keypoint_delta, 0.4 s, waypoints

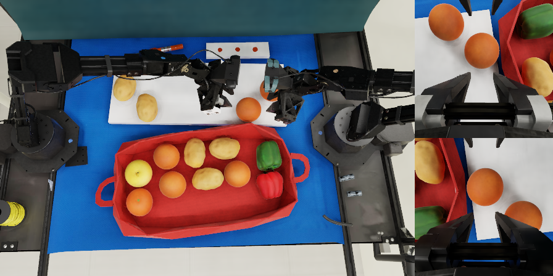R 181 857 373, -48 88 7, 14 0 99, 34. L 69 859 389, 63 77 -10, -15 0 -99, 35. Camera 977, 0 95 30, 100 0 0

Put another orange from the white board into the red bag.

R497524500502501501505501500 L504520503500499502500500493
